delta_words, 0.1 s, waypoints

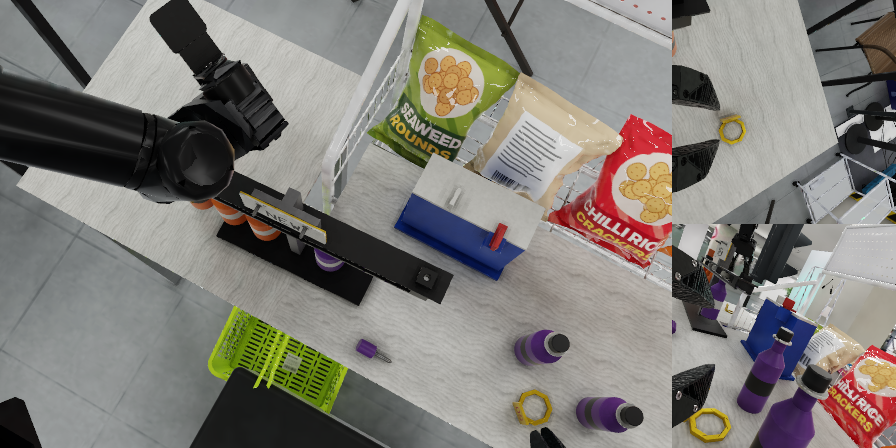R 265 849 -48, -32 16 94, 49 87 2, 60. L -164 804 413, -27 83 49, 79 -10 60, 33. Camera 975, 0 96 26, 100 0 0

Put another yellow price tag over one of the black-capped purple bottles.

R left 14 down 5 near 3 tipaway 10 cw 15 tipleft 23 close 1 L right 0 tipaway 0 close 1
